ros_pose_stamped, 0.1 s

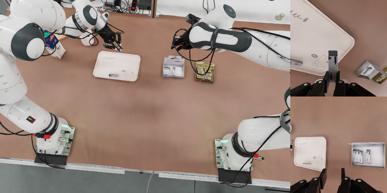R 465 -136 273, 16 42 -89, 3 -91 -42, 33. L 518 202 162, -15 -55 -82, 63 -69 36, 16. Camera -210 -8 1085, 41 2 -91, 9 -100 2
right_pose: {position: {x: 0.4651, y: -0.1362, z: 0.2733}, orientation: {x: -0.973, y: 0.002, z: -0.082, w: 0.218}}
right_gripper: {position: 0.0334}
left_pose: {position: {x: 0.5183, y: 0.2022, z: 0.1618}, orientation: {x: 0.905, y: 0.300, z: -0.165, w: 0.251}}
left_gripper: {position: 0.0159}

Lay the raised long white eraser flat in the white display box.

right_pose: {position: {x: 0.4764, y: -0.1199, z: 0.2851}, orientation: {x: -0.949, y: 0.002, z: -0.094, w: 0.302}}
right_gripper: {position: 0.0336}
left_pose: {position: {x: 0.5306, y: 0.1756, z: 0.1845}, orientation: {x: 0.901, y: 0.216, z: -0.176, w: 0.332}}
left_gripper: {position: 0.0000}
